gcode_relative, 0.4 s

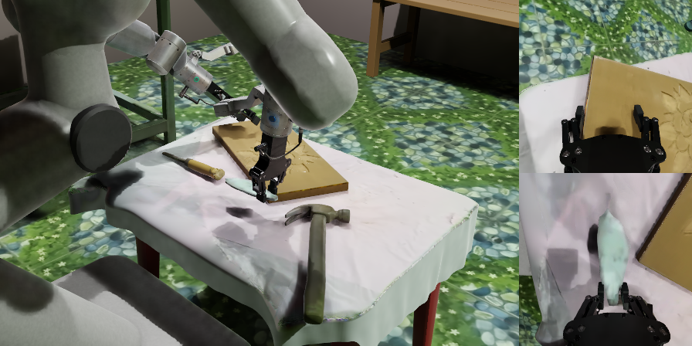R 318 -111 58, 0 14 -99, 100 6 1, 23. L 555 194 39, 62 -39 -68, -24 -92 30, 69. Camera -418 -835 657, 62 62 -48, 71 -70 1

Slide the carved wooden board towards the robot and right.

T1 G91 G1 X0.0 Y0.0 Z0.0 A0.0 B0.0 C0.0 S16.5
T2 G91 G1 X-9.7 Y-14.5 Z-0.2 A-0.1 B0.0 C-0.1 S69.4
